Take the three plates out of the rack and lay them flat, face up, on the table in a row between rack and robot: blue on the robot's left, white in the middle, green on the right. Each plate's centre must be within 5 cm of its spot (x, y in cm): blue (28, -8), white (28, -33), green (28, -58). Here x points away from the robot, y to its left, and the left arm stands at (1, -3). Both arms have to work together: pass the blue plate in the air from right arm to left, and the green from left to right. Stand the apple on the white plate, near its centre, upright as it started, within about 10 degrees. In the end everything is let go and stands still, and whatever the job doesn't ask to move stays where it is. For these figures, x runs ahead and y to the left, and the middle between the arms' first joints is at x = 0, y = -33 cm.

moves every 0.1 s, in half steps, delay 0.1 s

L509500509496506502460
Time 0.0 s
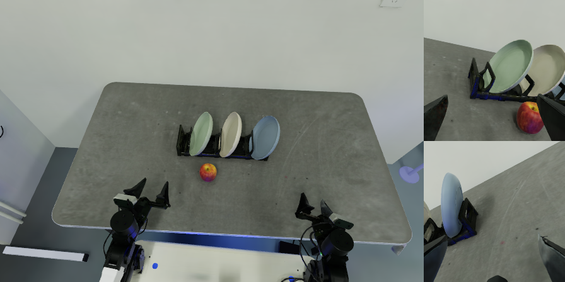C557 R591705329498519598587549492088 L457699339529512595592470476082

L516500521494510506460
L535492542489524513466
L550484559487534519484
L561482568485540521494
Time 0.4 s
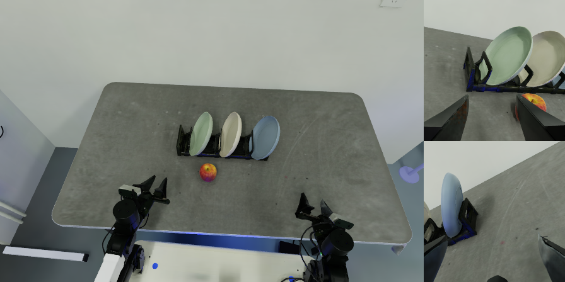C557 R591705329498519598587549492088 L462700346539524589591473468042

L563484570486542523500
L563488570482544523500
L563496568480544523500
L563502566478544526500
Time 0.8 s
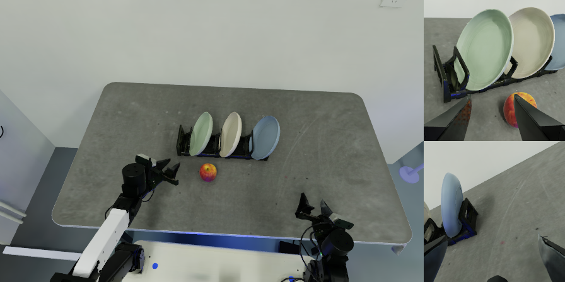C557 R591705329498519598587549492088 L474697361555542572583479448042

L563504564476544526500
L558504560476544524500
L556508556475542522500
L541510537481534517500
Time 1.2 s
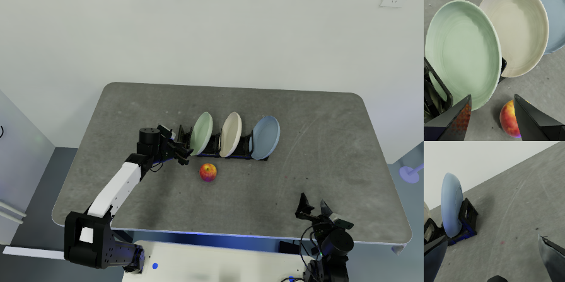C557 R591705329498519598587549492088 L485697375563560549570482431042

L527510518485524511500
L514506505490514505500
L508504497496508502500
L504502496
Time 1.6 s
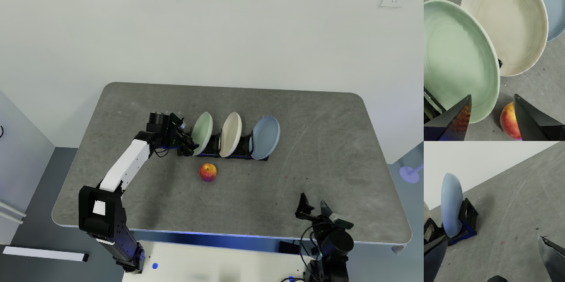C557 R591705329498519598587549492088 L488698378564567538564481426042

L504502498
hold
hold
hold
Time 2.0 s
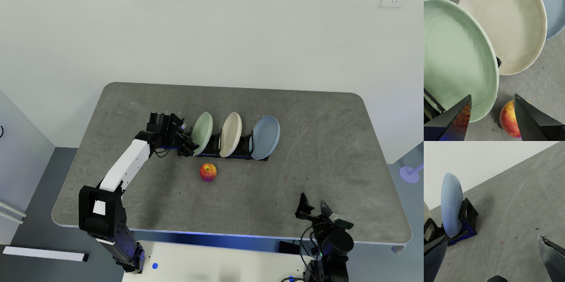C557 R591705329498519598587549492088 L489698378564566538564481425042

hold
hold
hold
L519510507500498498483
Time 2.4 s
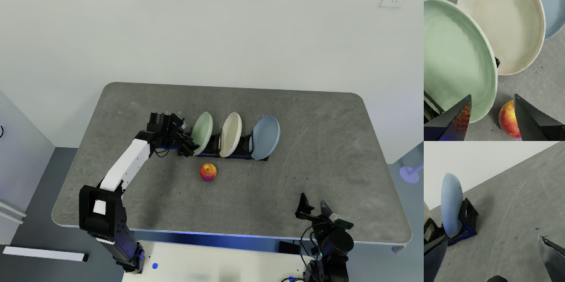C557 R591705329498519598587549492088 L489698377565566538563481425042

L537520513498496496483
L542528521498496496490
L538532523
L523526520
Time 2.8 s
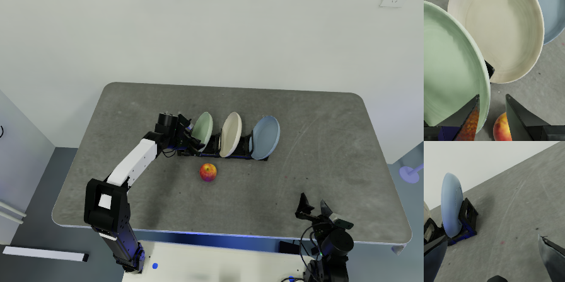C557 R591705329498519598587549492088 L497704380566566536562478425025

L517516517
L507506512502494500475
L501502508502496500475
L496500504502496500488
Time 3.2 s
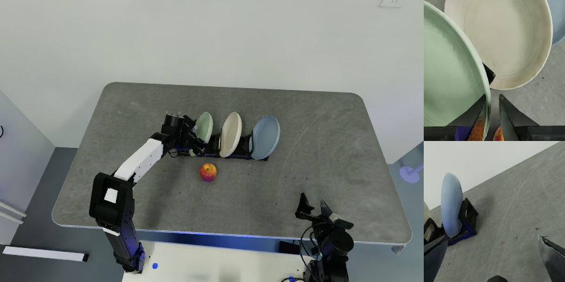C557 R591705329498519598587549492088 L499705382566565538563479426005

hold
hold
hold
L502482502
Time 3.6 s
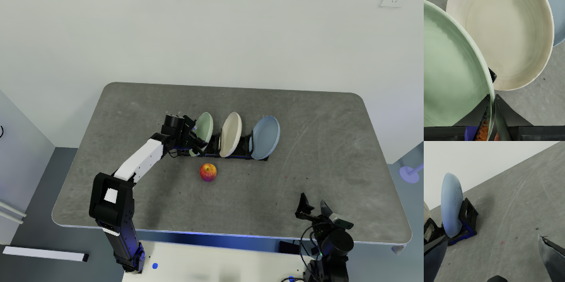C557 R591705329498519598587549492088 L499705382566565538564479426005

L506462502
R492494503494496498460 L518416501
R484486505488492497460 L528380500
R467470510475482492466 L536384473511504511496
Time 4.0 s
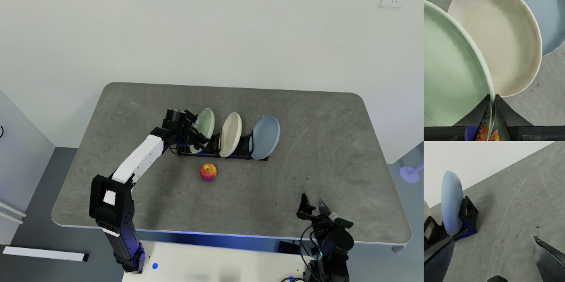C557 R589703330493525597587548493050 L503688382565565540564481426005

R455460513465476486485 L542410443516508521496
R449456516459472485495 L539466423520512533496
R449460514457472483500 L532506418529516538496
R449464512455470483500 L524534420531516542496
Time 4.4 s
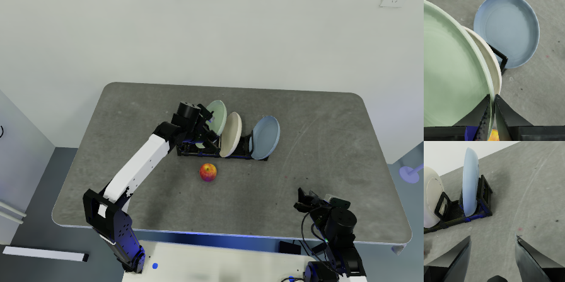C557 R578692333479550584592540499040 L511683366555572542558504419005

R449464510453470483500 L525538424535516542496
R447466510453470485500 L525534426537516540496
R444466508453468485500 L527532426537514538496
R442476506453468485500 L525532426537514538496
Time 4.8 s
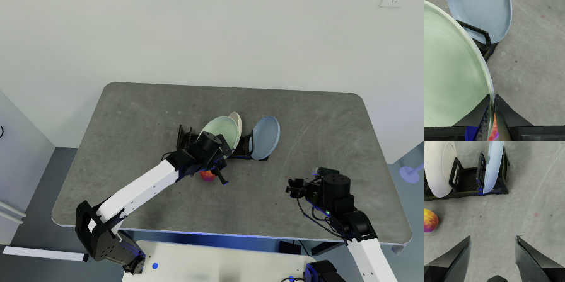C557 R568684337471574561595532507040 L517692349542575551542534416005

R440484506453468485500 L525532428537514538496
R438492504453470485500 L525530428537514538496
R438496504455470485500 L525530428537514536496
R456500501465476488500 L523532428537512536496
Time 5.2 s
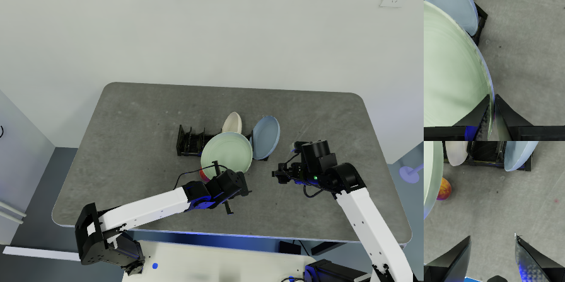C557 R556681340469589533595526517040 L522699332531572562519559422005

R472504496473484492500 L523534426537512538496
R488502495486492497500 L516526441532508530496
R496504496494496498500 L509518457526504524496
R500502496 L501504486517500511496
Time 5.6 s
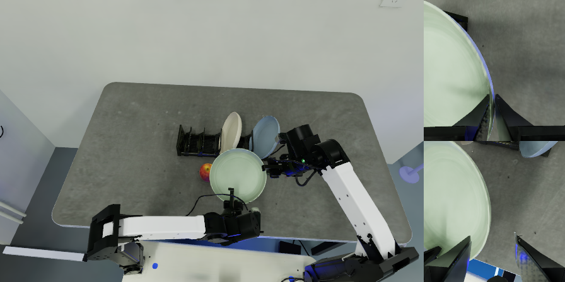C557 R553681340470592524595526520040 L526705320524566571500573432005

R498502498 L498496500508498503496
L499490508506496500496
L499490508506496500496
L499490508506496498496
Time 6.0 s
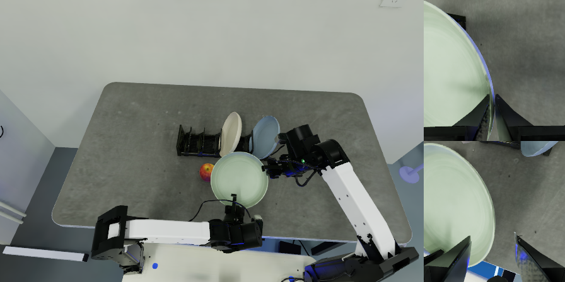C557 R553681339470592524595526520040 L526705320523565572499574433005

L498490506506496498496
L498492504
L500496502
hold
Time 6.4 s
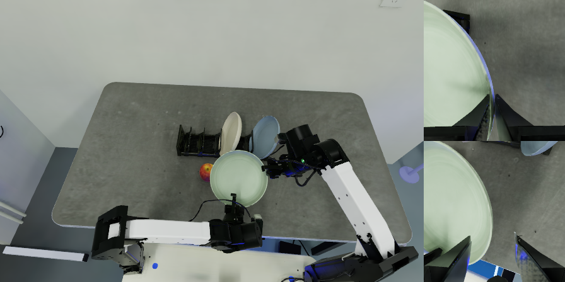C557 R553681339470593523595526520040 L526705321522564574500575434005

hold
hold
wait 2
R494520506502500502483
R487540511504498504483
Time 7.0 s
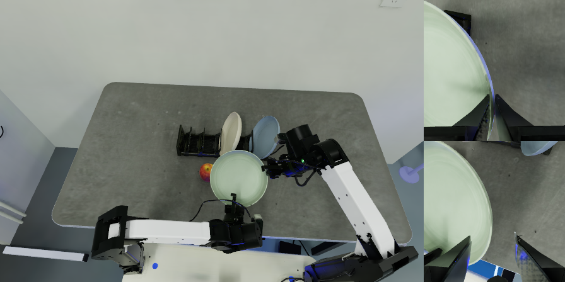C557 R552684340470593523595526520029 L526704321522564574500576435005

R481544515504500504491
R481536517506500504500
R485524513
R491516509
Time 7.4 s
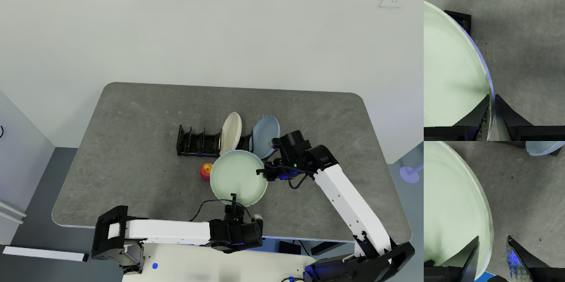C557 R550690341469592524594526522024 L526704321522564574500576435005

R496508506502502502475
R500504504500502502475
R500500502500502500489
R502500502500502500495
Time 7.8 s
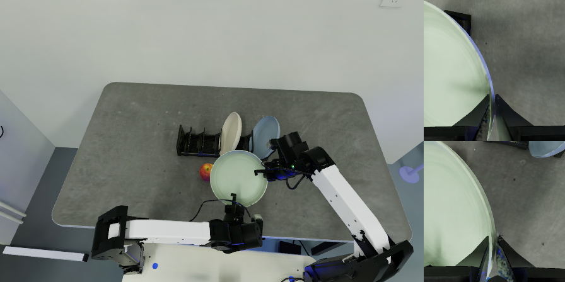C557 R549691342468592525594527522005 L526704321522564574501576435005

R502500502500502500495
R502500502500502500495
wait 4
L500500500500500500522
L500500500500500500522
L500500500498500500516
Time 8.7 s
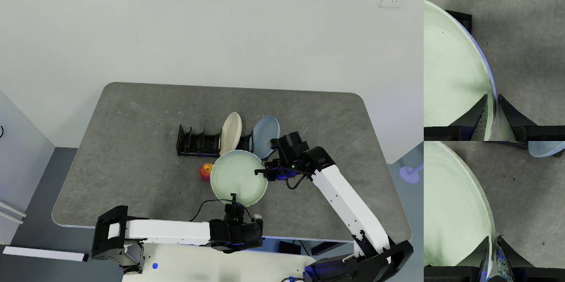C557 R550691342469592525594526521005 L526704321522563575501576436024

R496500498
R496500498 L500504498
R496500498 L498504498
R496500498 L500504498
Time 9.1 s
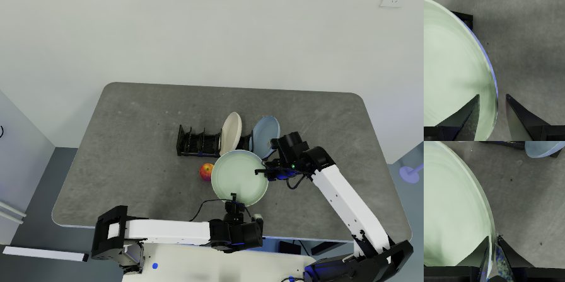C557 R550691342469592525594526521005 L526704321522563574501576435026

R496500498 L497494490
L495486480
R516506499498502502495 L486472473
R534512498494504504495 L482462471498498496500
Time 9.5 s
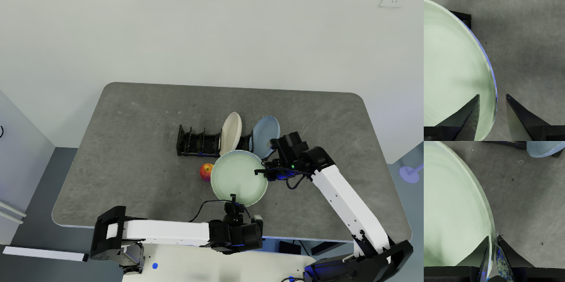C557 R551692342468592524594528519005 L525701317523565573501575434026

R572524497488506507495 L475464514489492483515
R596536491483506511495 L470474556480488471515
R607544488481508511495 L472484586473488464508
R603544485481506513495 L478488594471490460500
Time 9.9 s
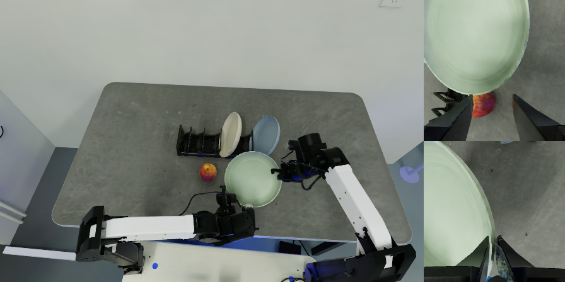C557 R570699342464591518593535508005 L518695329529569566522563425039

R595554485481504513495 L481488598469490458500
R587562484479504514495 L483486597469492458500
R581566484481504513495 L483486597469492458500
R579568484483504515495 L485482597471492456500
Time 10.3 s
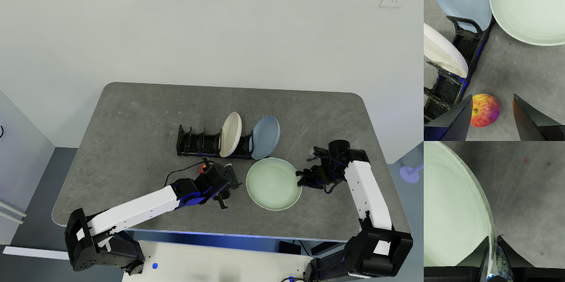C557 R589712340458590509590543497005 L512693349542572555544537418039

R571570487485502513495 L485484597471492454500
R561572490487502511495 L485484597471492454500
R540572493493500509495 L500490586469490454500
R522574494498498506495 L515498573469490454500
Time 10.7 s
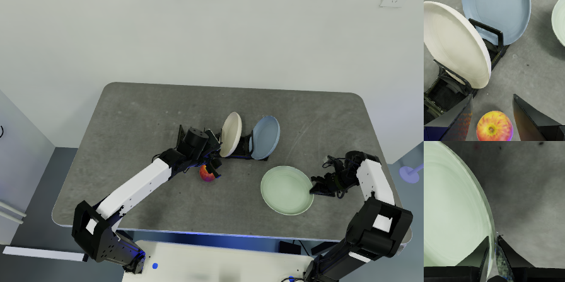C557 R600726339454588503588547491005 L509692368557568546558506419039

R508556497 L542514551469490454500
R502540498 L557522540471488456500
R498522498 L554518528478492465500
R496514496 L542508521484494473500
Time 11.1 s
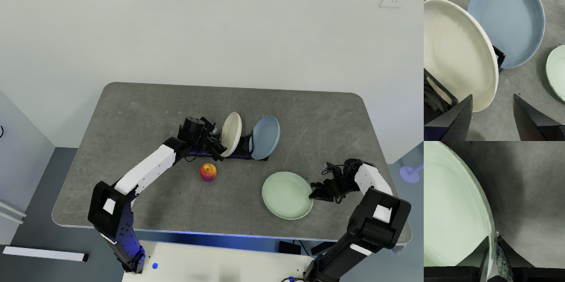C557 R601734339454588504588547492005 L517697375568562539562479425039

R496506496 L523500510493496484500
R498504494 L512498505497500492500
R497502492 L506498502
R497502492 L504500500
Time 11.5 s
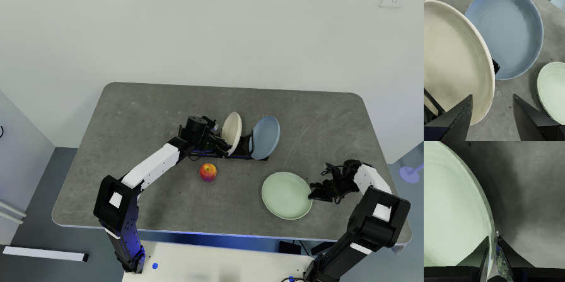C557 R601734339452588504588548493005 L519697376571558539562472427039

R497502492
R500500494
R500500494
R500500496
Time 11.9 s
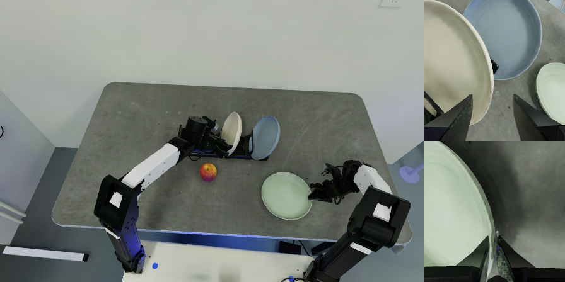C557 R601734339452588504587548493005 L520697376572558538562472426039

hold
hold
hold
hold
L517514509502500500485
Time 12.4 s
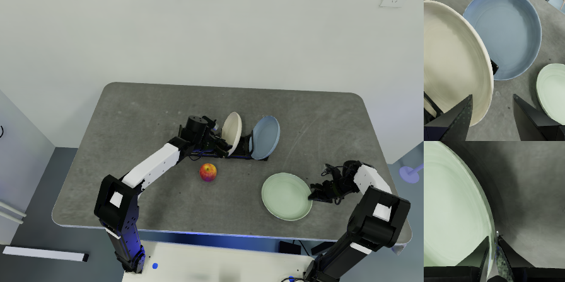C557 R601734338452588503587548492005 L520697376572558538562472426039

L533526518502500498485
L537530519500500498491
L533524518
L523512514
